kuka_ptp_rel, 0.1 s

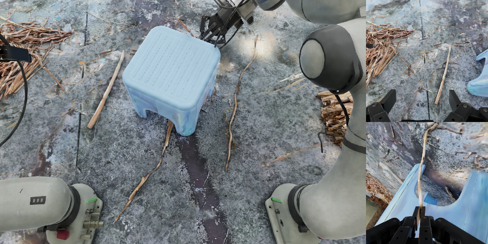R joints 13 41 -2 -86 54 98 18, 580 -61 165, -39 71 -58, -61 -67 -42, 7. L joints 6 -63 4 -161 1 126 7, 350 435 395, 48 0 -88, 0 -100 0, 88. Camera 3 0 877, 34 0 -94, 0 -100 0

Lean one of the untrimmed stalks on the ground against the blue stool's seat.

R: PTP_REL {A1 0.06, A2 0.08, A3 0.03, A4 -0.10, A5 0.05, A6 0.13, A7 -0.09}
R: GRIP(0.2)
